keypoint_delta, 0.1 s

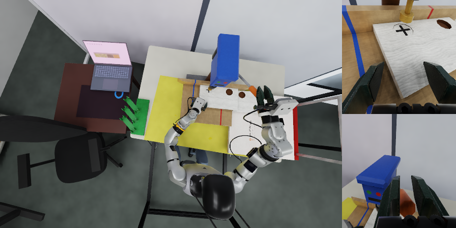R 349 431 155, -8 5 100, 99 -8 9, 17. L 205 763 189, 52 48 71, 84 -18 -51, 60. Camera 884, 0 99 13, 100 0 0

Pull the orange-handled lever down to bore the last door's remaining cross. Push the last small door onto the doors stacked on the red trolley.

R500500500504499500495500499 L502500498498500501506498498
